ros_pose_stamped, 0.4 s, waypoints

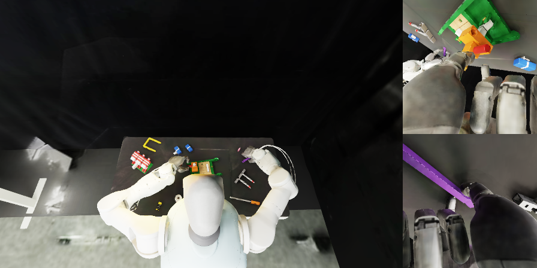R 550 -354 9, 9 -15 -98, -89 -46 0, 19, tips -35 -82 200, -32 -107 200, -18 -76 102, 2 -77 94, 20 -85 82. L 455 86 126, 9 -49 -87, 99 17 0, 21, tips -44 85 194, -43 113 194, -20 77 100, 0 79 94, 18 86 83. Camera -91 25 1366, 54 -2 -84, -2 -100 1
right_pose: {position: {x: 0.5500, y: -0.3537, z: 0.0094}, orientation: {x: 0.852, y: -0.516, z: 0.077, w: 0.044}}
right_gripper: {position: 0.0195}
right_thumb: {thumb_x: -0.0351, thumb_y: -0.0819, thumb_z: 0.2001}
right_index: {index_x: -0.0316, index_y: -0.1066, index_z: 0.1995}
right_middle: {middle_x: -0.0176, middle_y: -0.0756, middle_z: 0.1016}
right_ring: {ring_x: 0.0024, ring_y: -0.0775, ring_z: 0.0937}
right_little: {little_x: 0.0200, little_y: -0.0850, little_z: 0.0820}
left_pose: {position: {x: 0.4554, y: 0.0864, z: 0.1256}, orientation: {x: 0.624, y: 0.738, z: -0.165, w: 0.197}}
left_gripper: {position: 0.0214}
left_thumb: {thumb_x: -0.0444, thumb_y: 0.0846, thumb_z: 0.1940}
left_index: {index_x: -0.0435, index_y: 0.1132, index_z: 0.1944}
left_middle: {middle_x: -0.0205, middle_y: 0.0774, middle_z: 0.1001}
left_ring: {ring_x: -0.0005, ring_y: 0.0792, ring_z: 0.0939}
left_little: {little_x: 0.0178, little_y: 0.0859, little_z: 0.0826}

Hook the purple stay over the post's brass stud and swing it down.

right_pose: {position: {x: 0.5504, y: -0.3535, z: 0.0097}, orientation: {x: 0.852, y: -0.516, z: 0.077, w: 0.042}}
right_gripper: {position: 0.0000}
right_thumb: {thumb_x: -0.0323, thumb_y: -0.0879, thumb_z: 0.1967}
right_index: {index_x: -0.0295, index_y: -0.1003, index_z: 0.1965}
left_pose: {position: {x: 0.4668, y: 0.0664, z: 0.1811}, orientation: {x: 0.607, y: 0.718, z: -0.252, w: 0.230}}
left_gripper: {position: 0.0226}
left_thumb: {thumb_x: -0.0438, thumb_y: 0.0856, thumb_z: 0.1935}
left_index: {index_x: -0.0431, index_y: 0.1120, index_z: 0.1939}
